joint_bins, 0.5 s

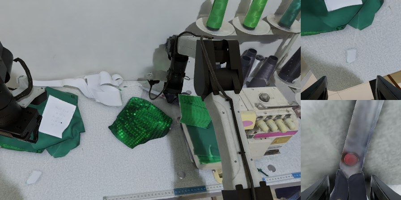R joints 1 159 131 -62 0 -70, 509 -211 14, -1 0 -100, 94 -33 -1, 47. L joints 5 87 53 -51 2 27, 263 237 163, 9 -4 -100, -37 -93 0, 54. Camera -81 28 656, 66 -18 -73, -15 -98 10

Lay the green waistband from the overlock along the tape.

131 104 135 99 130 131 123 128 128 128 128 128 128 144
